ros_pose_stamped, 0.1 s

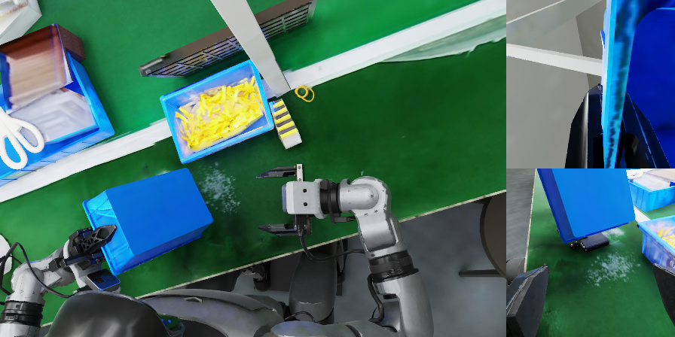R 191 -58 117, -7 97 -21, 100 6 -1, 79. L 141 158 223, 45 -80 41, 21 -35 -91, 3. Camera 177 -206 854, 9 22 -97, 3 -97 -22
right_pose: {position: {x: 0.1908, y: -0.0582, z: 0.1172}, orientation: {x: -0.535, y: -0.566, z: -0.426, w: 0.461}}
right_gripper: {position: 0.0791}
left_pose: {position: {x: 0.1412, y: 0.1578, z: 0.2229}, orientation: {x: -0.135, y: 0.527, z: -0.811, w: 0.215}}
left_gripper: {position: 0.0028}

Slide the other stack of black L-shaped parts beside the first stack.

right_pose: {position: {x: 0.1907, y: -0.0583, z: 0.1173}, orientation: {x: -0.535, y: -0.565, z: -0.426, w: 0.461}}
right_gripper: {position: 0.0794}
left_pose: {position: {x: 0.1437, y: 0.1559, z: 0.2141}, orientation: {x: -0.138, y: 0.507, z: -0.827, w: 0.199}}
left_gripper: {position: 0.0000}
